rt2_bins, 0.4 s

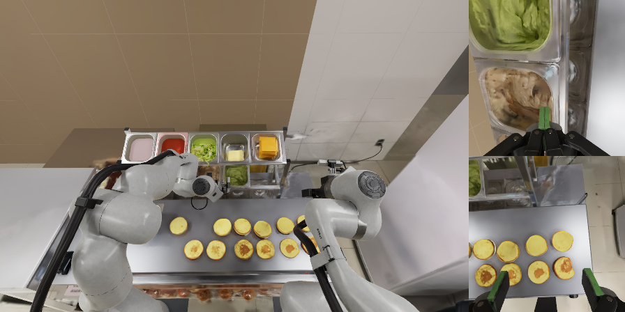R 346 -368 397, 49 1 -87, -2 -100 -2, 90. L 586 87 152, 62 -1 -79, -79 1 -62, 0. Camera -124 -35 1116, 69 -1 -72, -1 -100 0

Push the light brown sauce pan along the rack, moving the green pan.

0 128 128 128 128 128 128 2 161 120 118 127 122 129 255
